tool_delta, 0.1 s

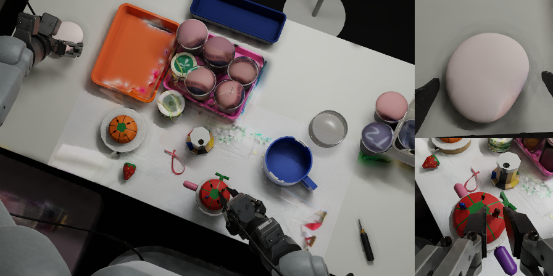R 39 1161 111, -41 70 58, 82 0 58, 20. L -380 1294 533, 14 87 48, 94 3 -33, 100. Camera 1317, 0 98 20, 100 0 0

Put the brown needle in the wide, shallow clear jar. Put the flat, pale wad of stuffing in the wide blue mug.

R497501506498499502499 L500499507501500500501
